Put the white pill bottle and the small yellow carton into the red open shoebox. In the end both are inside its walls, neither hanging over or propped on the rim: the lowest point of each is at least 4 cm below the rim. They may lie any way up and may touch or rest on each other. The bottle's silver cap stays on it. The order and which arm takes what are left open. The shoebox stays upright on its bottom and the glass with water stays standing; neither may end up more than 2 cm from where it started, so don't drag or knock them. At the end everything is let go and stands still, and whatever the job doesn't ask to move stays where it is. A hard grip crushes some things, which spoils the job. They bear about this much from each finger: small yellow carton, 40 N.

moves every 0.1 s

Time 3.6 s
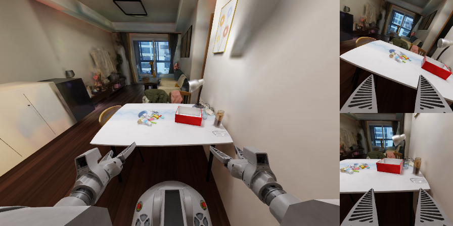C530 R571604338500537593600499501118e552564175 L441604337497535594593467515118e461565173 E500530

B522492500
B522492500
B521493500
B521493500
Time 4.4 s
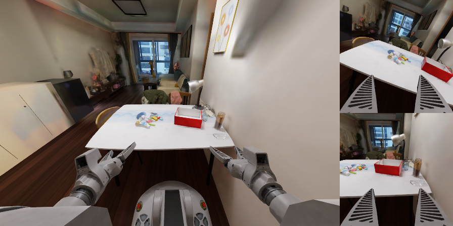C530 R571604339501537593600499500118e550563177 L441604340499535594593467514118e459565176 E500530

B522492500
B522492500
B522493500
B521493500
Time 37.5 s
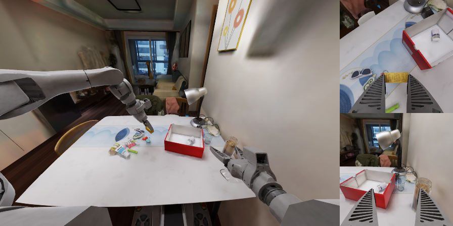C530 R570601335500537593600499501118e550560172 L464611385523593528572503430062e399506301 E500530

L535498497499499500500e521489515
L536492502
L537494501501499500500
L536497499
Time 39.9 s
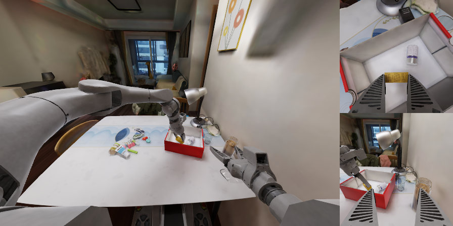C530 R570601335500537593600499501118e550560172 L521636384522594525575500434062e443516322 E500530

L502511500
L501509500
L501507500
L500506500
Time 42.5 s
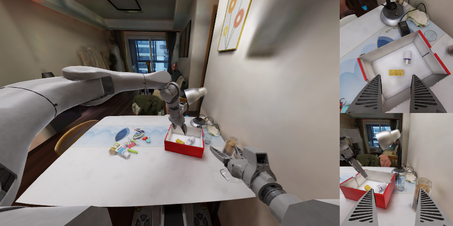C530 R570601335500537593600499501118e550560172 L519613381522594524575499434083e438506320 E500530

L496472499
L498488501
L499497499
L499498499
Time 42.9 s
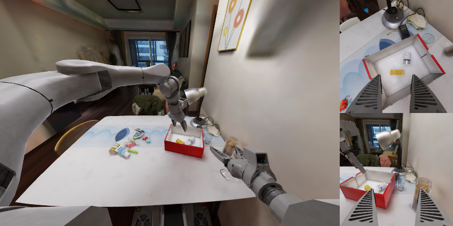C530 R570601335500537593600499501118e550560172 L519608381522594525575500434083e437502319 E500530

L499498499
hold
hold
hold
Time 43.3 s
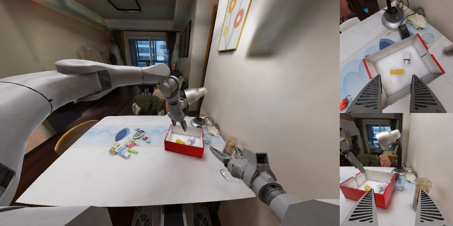C530 R570601335500537593600499501118e550560172 L519608381522594525575500434083e437502319 E500530

hold
hold
hold
hold
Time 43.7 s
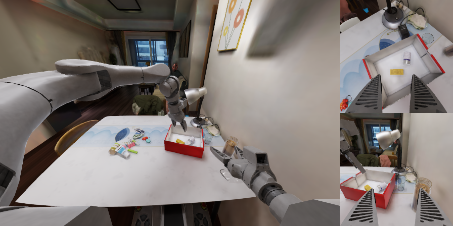C530 R570601335500537593600499501118e550560172 L519608381522594525575500434083e437502319 E500530

hold
hold
hold
hold
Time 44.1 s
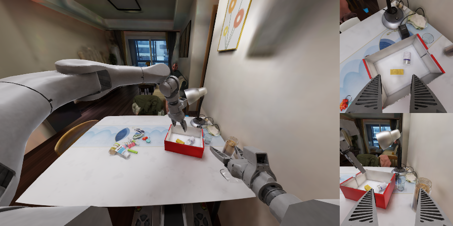C530 R570601335500537593600499501118e550560172 L519608381522594525575500434083e437502319 E500530

done
